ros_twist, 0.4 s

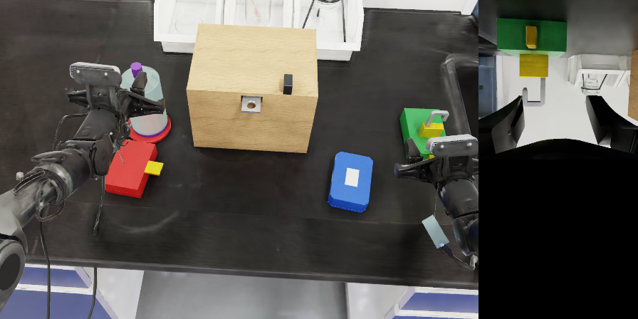R 572 -341 94, 96 11 -27, -12 99 -3, 61. L 616 229 188, 97 -8 -21, 8 100 0, 36. Camera 17 -17 816, 56 4 -82, 7 -100 0

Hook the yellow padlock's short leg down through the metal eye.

right_twist: {linear: {x: -0.023, y: -0.038, z: -0.042}, angular: {x: -0.01, y: -0.01, z: -0.09}}
right_gripper: {position: 0.062}
left_twist: {linear: {x: 0.000, y: 0.000, z: 0.000}, angular: {x: 0.00, y: 0.00, z: 0.00}}
left_gripper: {position: 0.036}
